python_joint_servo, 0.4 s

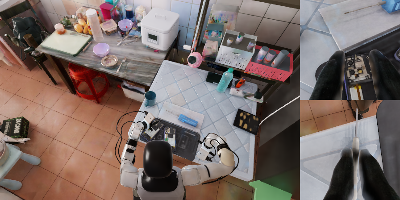R joints -35 -79 42 17 -10 -57 70, 173 -275 45, -19 15 -97, 60 80 1, 7. L joints -49 20 -13 22 -5 29 -41, 400 4 76, 54 -72 -44, -80 -60 -1, 27. Camera -160 27 1158, 55 1 -83, -1 -100 -2
right.servo_j([-0.619, -1.371, 0.726, 0.296, -0.170, -0.999, 1.214])
right.gripper.move(0.007)
left.servo_j([-0.849, 0.352, -0.235, 0.389, -0.092, 0.514, -0.715])
left.gripper.move(0.027)

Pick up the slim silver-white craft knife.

right.servo_j([-0.602, -1.399, 0.727, 0.106, -0.005, -0.541, 1.252])
right.gripper.move(0.000)
left.gripper.move(0.026)
